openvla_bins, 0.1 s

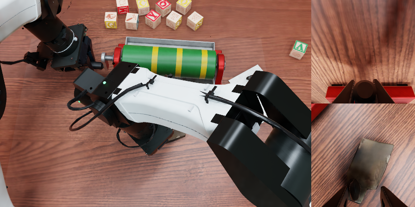R 0 64 712, 26 28 92, 65 65 -38, 33. L -153 -89 787, 38 39 83, 8 -91 40, 18. Camera 715, 0 -42 -91

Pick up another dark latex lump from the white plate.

139 118 118 121 123 133 85 128 128 128 128 129 128 34
